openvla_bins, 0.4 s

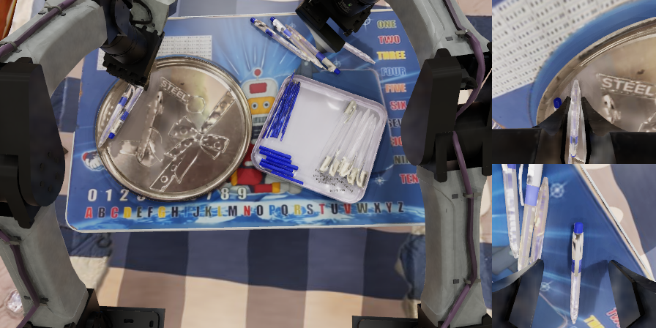R 158 -246 821, -36 3 93, 57 -78 24, 72. L -188 -149 799, 12 5 99, 91 39 -13, 10. Camera 733, -2 -30 -95

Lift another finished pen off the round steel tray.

118 121 83 139 114 150 216 128 128 128 128 129 128 0
